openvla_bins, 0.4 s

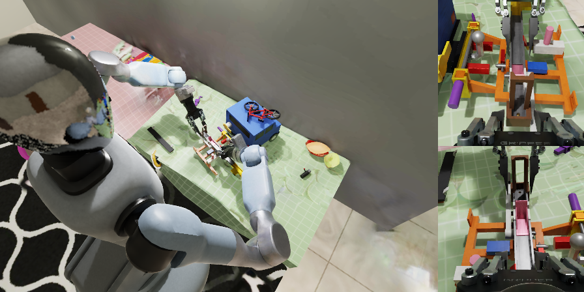R -4 17 1249, -48 -8 87, 78 -49 38, 33. L -79 -68 1297, 41 86 30, -78 50 -37, 37. Camera 1122, 0 -55 -84

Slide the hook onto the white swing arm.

127 127 128 128 127 128 82 122 115 124 128 128 128 90
